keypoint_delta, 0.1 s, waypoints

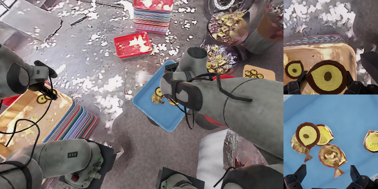R 194 718 313, 1 100 0, 96 -1 29, 88. L -505 684 285, -3 100 -4, 84 0 -54, 74. Camera 1309, 0 92 39, 100 0 0

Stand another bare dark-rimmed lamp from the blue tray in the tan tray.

R500500501495500500505499500 L480498489465500520532501478
